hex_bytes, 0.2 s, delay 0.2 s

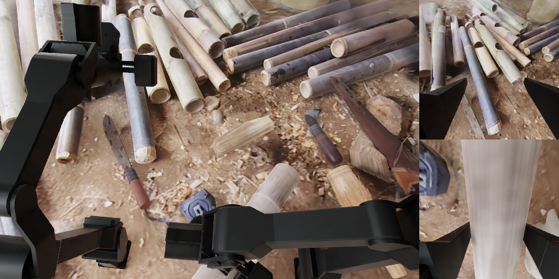R 24 648 103, -3 100 0, 78 2 -63, 64. L -196 440 481, 8 64 76, 100 -2 -9, 86. Camera 726, 0 84 55, 100 0 0

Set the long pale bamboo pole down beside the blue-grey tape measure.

800801832800800800BB5800800800800800800000
